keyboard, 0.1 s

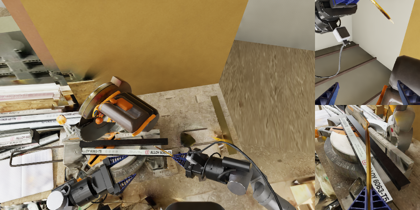R 62 1007 321, -86 35 38, 38 -5 92, 6. L -112 913 256, 88 -15 44, -43 10 90, 80. Camera 1196, -1 87 50, 100 1 0

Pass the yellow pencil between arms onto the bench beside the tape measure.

R> d8 f5 w5 k1 e1 l1 x6
